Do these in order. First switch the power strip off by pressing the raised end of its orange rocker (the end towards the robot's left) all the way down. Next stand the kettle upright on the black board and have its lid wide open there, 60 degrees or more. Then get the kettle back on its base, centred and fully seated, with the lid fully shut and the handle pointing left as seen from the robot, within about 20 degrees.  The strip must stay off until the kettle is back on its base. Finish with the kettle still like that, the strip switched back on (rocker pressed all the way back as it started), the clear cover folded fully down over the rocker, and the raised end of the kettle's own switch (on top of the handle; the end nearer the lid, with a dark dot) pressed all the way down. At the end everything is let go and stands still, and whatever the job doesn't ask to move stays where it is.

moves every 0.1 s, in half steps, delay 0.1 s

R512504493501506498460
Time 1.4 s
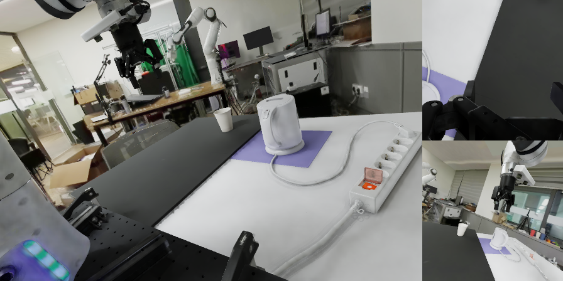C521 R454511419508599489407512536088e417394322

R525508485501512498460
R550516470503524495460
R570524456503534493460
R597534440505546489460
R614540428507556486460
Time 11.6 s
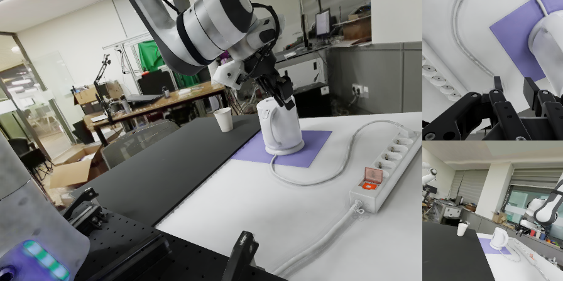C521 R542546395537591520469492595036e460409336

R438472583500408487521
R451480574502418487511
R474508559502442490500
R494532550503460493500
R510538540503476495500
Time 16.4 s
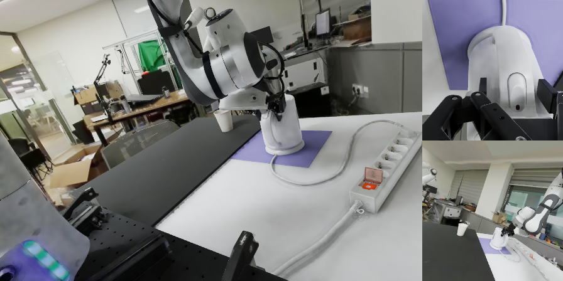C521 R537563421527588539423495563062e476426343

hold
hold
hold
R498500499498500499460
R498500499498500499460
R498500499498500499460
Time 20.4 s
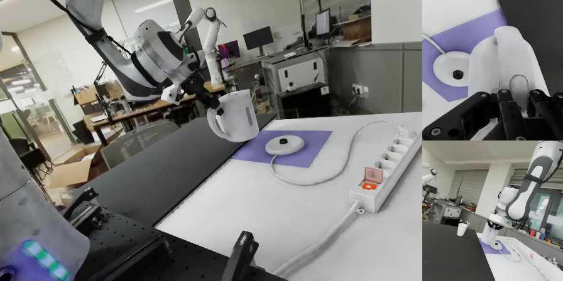C521 R496551442540589522460495592017e425415366

R373496595500554496490
R394494593501550494490e398542529
R409494589502546492490e413546529
R427496578502538492490
R440500571500534491490
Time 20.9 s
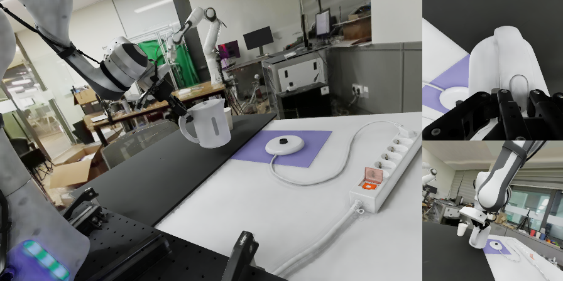C521 R469552454543590509489495599017e406418370

R461506559500526491490
R472512549500522491490
R485524537499514493490
R493534530498510495490
R496532522498508495490
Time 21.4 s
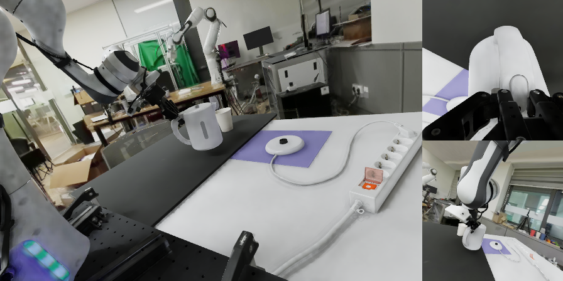C521 R462555460545589504501495600017e399424373

R499528521500506496490
R499520521
R498516523
R497514525
R496516527
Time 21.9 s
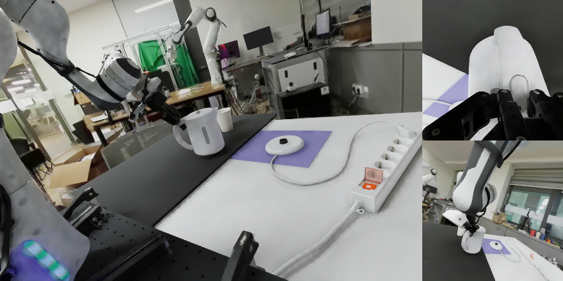C521 R462560460547588502503497600017e398428376

R498516528
R498518528
R498518528
R498518528
R496518527
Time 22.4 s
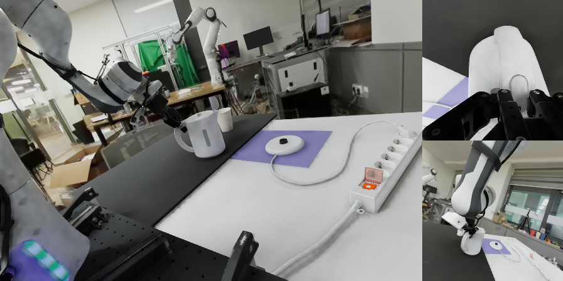C521 R462563460547588501503497600017e397430377

R496518527
R496514527
R497514525
R495514524
R496514522
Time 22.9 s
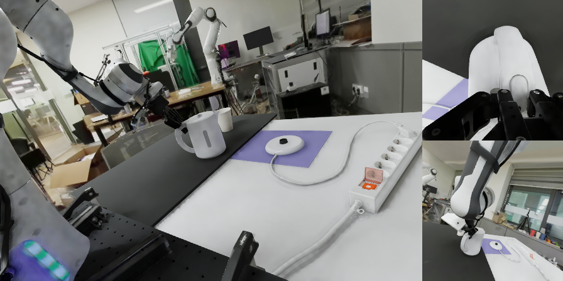C521 R462564460547588502503497600017e397431378

R496514522
R495512520
R498510514
R499506506
R500506500
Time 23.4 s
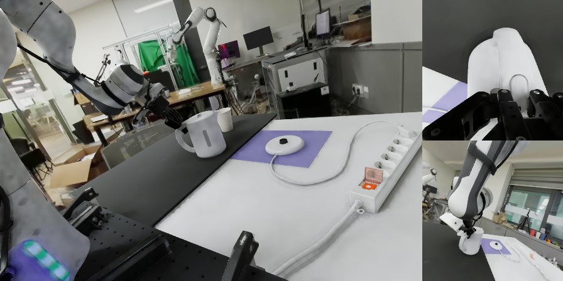C521 R461565464547588503504495600017e398433379

R500506496
R501504494
R499504493
R500502496498500499540
R501500498498500499540
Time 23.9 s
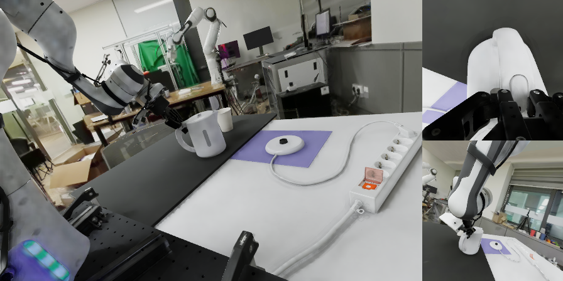C521 R461565464547588503504494600017e398433379

R501500498498500499540
R501496498498500499535
R501494498498500499526
R500492496497500501516
R500490496497500501507
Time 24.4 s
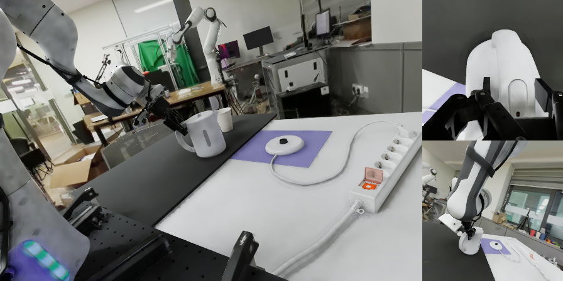C521 R461566465547588503504495600059e398434380

R501490494
R493478492
R484466492
R471442491
R459420489
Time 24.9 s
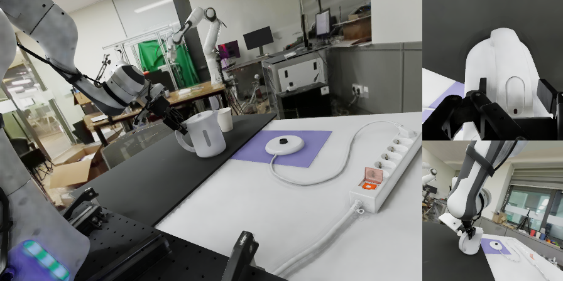C521 R461565465547588503503495600062e398433379

R453402487496494503492
R456394481494486504492
R490416475487462509495
R522440468480438515500
R549464466475418519500
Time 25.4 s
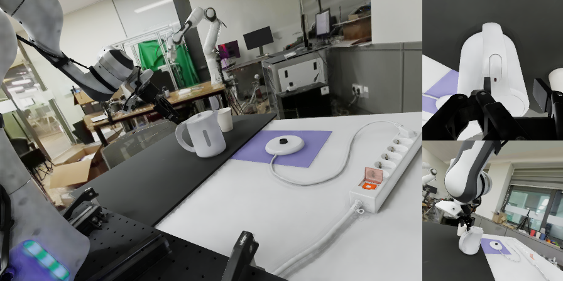C521 R456551468546589505493498600054e400424373

R559478473475408524500
R559482479476404526500
R552480483476400526500
R546480487478400527500
R542482491478400527500
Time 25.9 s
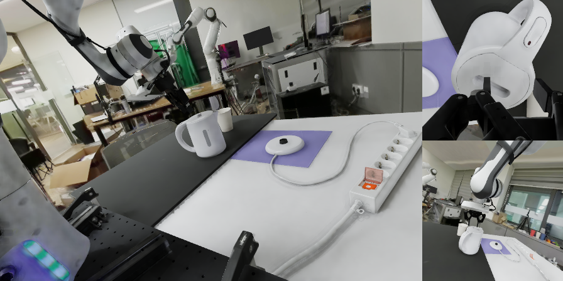C521 R470547465530595510441511580054e419417370

R542484496479400525500
R544488496475402524500
R538490498475408524500
R537494502478414523500
R530508507482426520500
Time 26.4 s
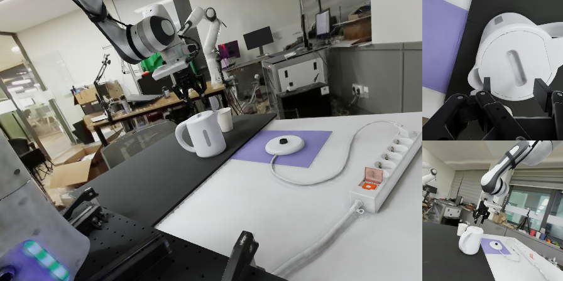C521 R481543464511599507405508531054e436416366

R523522509484438519500
R511538510489456515500
R500548509492468512500
R491554509496480509500
R486556507498488508500
